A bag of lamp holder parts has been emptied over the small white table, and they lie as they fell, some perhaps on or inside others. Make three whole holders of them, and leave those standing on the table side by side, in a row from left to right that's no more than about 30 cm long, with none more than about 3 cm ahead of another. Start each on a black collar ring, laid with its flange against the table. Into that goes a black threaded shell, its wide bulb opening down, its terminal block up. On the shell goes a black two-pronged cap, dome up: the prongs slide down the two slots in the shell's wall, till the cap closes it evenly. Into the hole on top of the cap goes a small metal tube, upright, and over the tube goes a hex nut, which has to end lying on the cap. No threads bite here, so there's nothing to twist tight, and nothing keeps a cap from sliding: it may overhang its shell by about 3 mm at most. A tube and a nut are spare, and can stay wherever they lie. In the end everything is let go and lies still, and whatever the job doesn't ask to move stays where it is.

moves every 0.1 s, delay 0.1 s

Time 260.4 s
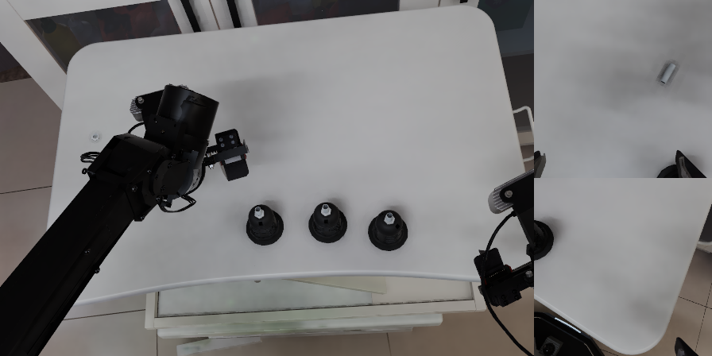C564 R551687312477582553591500540084 L449687342487588545597502526086

hold
hold
hold
hold
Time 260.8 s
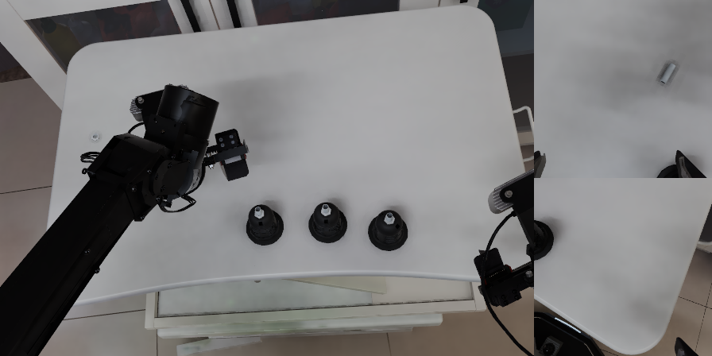C564 R551687312477582553591500540084 L449687342487588545597502526086

done
